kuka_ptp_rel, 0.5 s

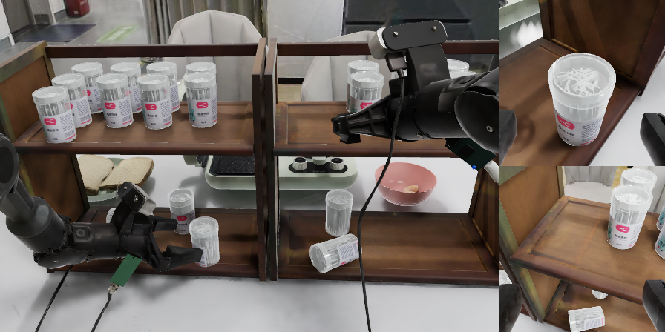R joints 32 60 -65 -21 37 22, 303 -144 356, 84 31 -44, 35 -94 1, 83. L joints 2 108 -42 72 -56 -30, 384 154 84, 55 -73 -41, -80 -60 1, 83. Camera -249 -31 604, 86 8 -50, 7 -100 -3

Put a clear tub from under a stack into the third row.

R: GRIP(84.1)
L: PTP_REL {A1 -5.29, A2 5.17, A3 -4.50, A4 -4.36, A5 1.57, A6 0.84}
L: GRIP(68.4)
